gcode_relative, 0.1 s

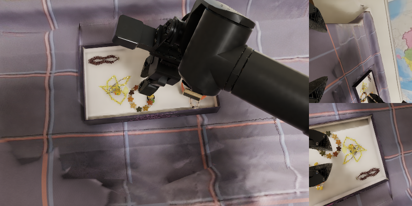R 509 25 36, 10 37 -92, 97 -26 0, 27. L 266 445 207, 75 -29 -59, -36 -93 0, 92. Camera 167 26 859, 33 -3 -94, -8 -100 0

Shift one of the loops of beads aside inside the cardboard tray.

T1 G91 G1 X-0.3 Y-0.2 Z-1.3 A0.0 B0.0 C0.0 S25.5
